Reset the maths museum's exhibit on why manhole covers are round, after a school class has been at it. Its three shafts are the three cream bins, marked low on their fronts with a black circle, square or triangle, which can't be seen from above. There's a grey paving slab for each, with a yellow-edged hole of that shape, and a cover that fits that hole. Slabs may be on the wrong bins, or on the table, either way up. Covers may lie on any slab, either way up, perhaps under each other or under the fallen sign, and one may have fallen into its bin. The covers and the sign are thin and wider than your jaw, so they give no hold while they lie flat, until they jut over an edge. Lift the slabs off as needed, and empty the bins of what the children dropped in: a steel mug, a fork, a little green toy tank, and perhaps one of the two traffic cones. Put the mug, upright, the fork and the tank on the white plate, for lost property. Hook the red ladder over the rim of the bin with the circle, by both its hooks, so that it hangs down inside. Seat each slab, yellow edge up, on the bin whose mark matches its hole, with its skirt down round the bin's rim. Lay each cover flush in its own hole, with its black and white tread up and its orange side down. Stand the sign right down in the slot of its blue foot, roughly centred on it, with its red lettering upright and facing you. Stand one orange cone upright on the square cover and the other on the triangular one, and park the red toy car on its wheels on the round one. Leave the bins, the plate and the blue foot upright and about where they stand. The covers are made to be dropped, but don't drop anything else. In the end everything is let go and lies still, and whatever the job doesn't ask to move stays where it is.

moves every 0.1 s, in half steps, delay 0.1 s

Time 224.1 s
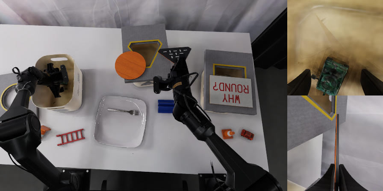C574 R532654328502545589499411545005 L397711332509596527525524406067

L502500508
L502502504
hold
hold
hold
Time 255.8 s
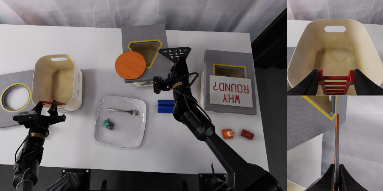C574 R532654328502545589499411545005 L403671295492540591600500508048

L496508502
L496504502
L496498504
L496492504
L496490504
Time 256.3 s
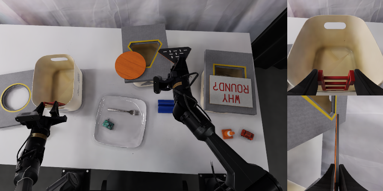C574 R532654328502545589499411545005 L403674295492540591600500508048

L498490504
L498490504
L498492502
L498492502
L498494502
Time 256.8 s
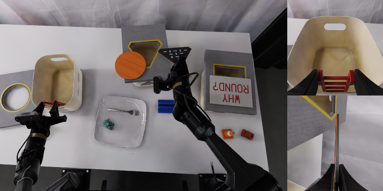C574 R532654328502545589499411545005 L403673296493539592600500508048

L498496502
L498496502
L498496502
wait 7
L501502488
L503504480
L505504480
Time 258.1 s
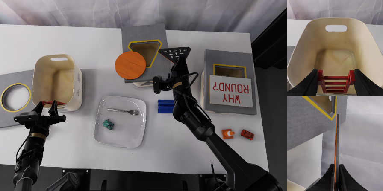C574 R532654328502545589499411545005 L402672295491538592600501509048

L511508477
L511510475
L511510475
L511516483
L510520490
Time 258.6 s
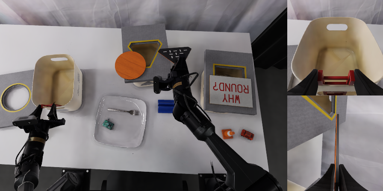C574 R532654328502545589499411545005 L402672292492538592600501509048

L508522494
L506524496
L506522494
L506518494
L506514494
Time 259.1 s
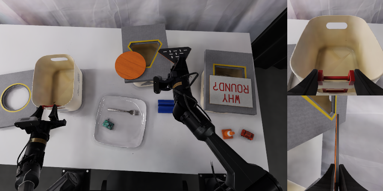C574 R532654328502545589499411545005 L403674292491537592600501509048

L506514494
L506514494
L508514494
L506510496
L502508496
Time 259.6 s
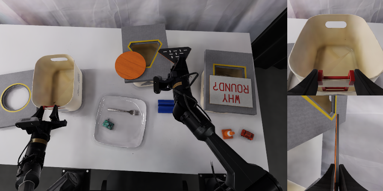C574 R532654328502545589499411545005 L403675291492538592600500509048

L502506498
L502504498
hold
hold
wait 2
L500502500500502500518
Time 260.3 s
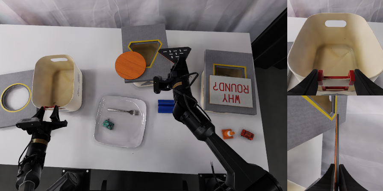C574 R532654328502545589499411545005 L403675291492538592600500509048

L500502500500502500518
L500502500500502500515
hold
L500496502
L500496502
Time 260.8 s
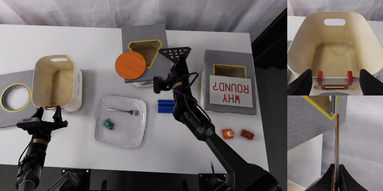C574 R532654328502545589499411545005 L404676291493539592600500508064

hold
hold
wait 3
L499494488
L501488474
L504482462
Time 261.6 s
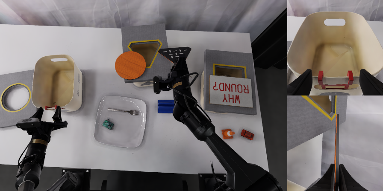C574 R532654328502545589499411545005 L403675290493539592600500508064

L510482455
L506490448496498500500
L497498444492496502500
L470512461486490509500
L445524481483486515500
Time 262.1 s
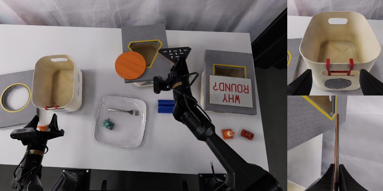C574 R532654328502545589499411545005 L401673280490541591599502510064

L428526495481484519500
L410528506479480523500
L404530513479478521500
L407530516477476521500
L407530518477476519500
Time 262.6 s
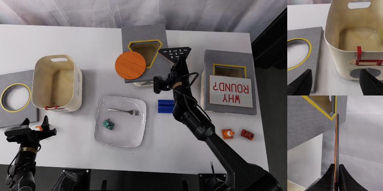C574 R532654328502545589499411545005 L387680281475551582597517519064

L409530520475476517500
L415528522475478515500
L417528524473478513500
L417528526471476511500
L423526524472478509500
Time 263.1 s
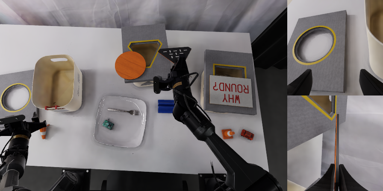C574 R532654328502545589499411545005 L370687286459562568591530527064

L423526524472478503500
L425526528472480499500
L433524527474480497500
L433522529474484491500
L435522529475484489500
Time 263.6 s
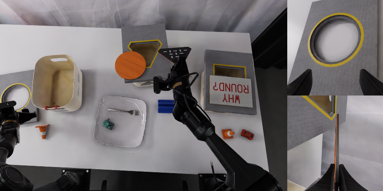C574 R532654328502545589499411545005 L354692292451572549587537533064

L455514522483490489500
L465512522485494487500
L457514526487498481500
L442516535487498475500
L442516535487500475500
